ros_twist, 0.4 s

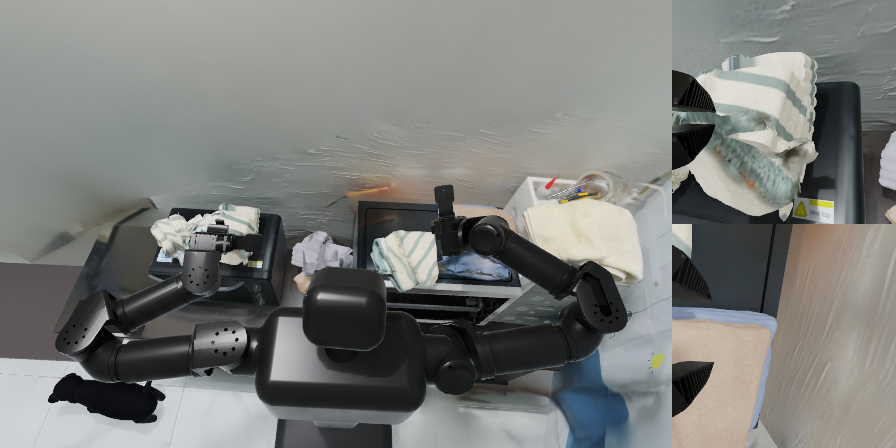R 442 -322 472, 64 -25 -72, 0 -94 33, 50. L 385 376 430, 58 19 -80, -81 5 -58, 10. Camera -170 19 1421, 52 1 -85, 4 -100 2

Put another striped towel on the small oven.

right_twist: {linear: {x: 0.000, y: -0.001, z: 0.001}, angular: {x: 0.00, y: 0.00, z: 0.00}}
right_gripper: {position: 0.050}
left_twist: {linear: {x: -0.015, y: 0.003, z: -0.024}, angular: {x: 0.00, y: -0.01, z: 0.00}}
left_gripper: {position: 0.000}
